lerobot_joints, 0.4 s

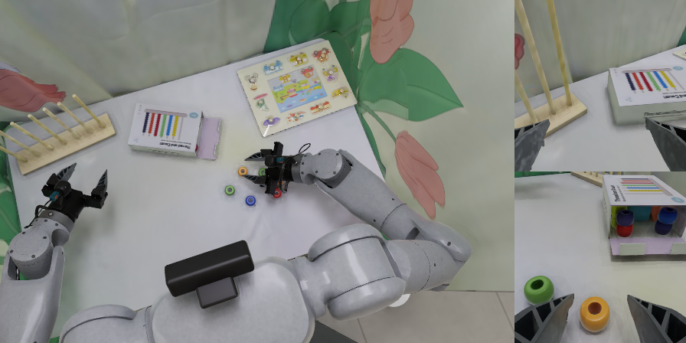R joints -103 -42 66 -95 22 -2 34, 331 -119 44, 42 76 -49, 87 -49 0, 41. L joints 119 -38 -95 -110 -40 13 -18, 415 257 147, 77 -45 -46, -50 -87 0, 78. Camera 25 -47 1195, 24 -8 -97, -31 -95 0
{"right_j1.pos": -103.1, "right_j2.pos": -41.7, "right_j3.pos": 66.1, "right_j4.pos": -95.5, "right_j5.pos": 22.0, "right_j6.pos": -2.4, "right_j7.pos": 34.4, "right_grip.pos": 53, "left_j1.pos": 119.5, "left_j2.pos": -37.7, "left_j3.pos": -95.2, "left_j4.pos": -109.5, "left_j5.pos": -40.2, "left_j6.pos": 13.4, "left_j7.pos": -17.9, "left_grip.pos": 100}

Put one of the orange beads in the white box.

{"right_j1.pos": -101.8, "right_j2.pos": -43.9, "right_j3.pos": 64.5, "right_j4.pos": -92.5, "right_j5.pos": 20.2, "right_j6.pos": -3.6, "right_j7.pos": 34.5, "right_grip.pos": 54, "left_j1.pos": 119.5, "left_j2.pos": -37.7, "left_j3.pos": -95.2, "left_j4.pos": -109.5, "left_j5.pos": -40.2, "left_j6.pos": 13.4, "left_j7.pos": -17.9, "left_grip.pos": 100}
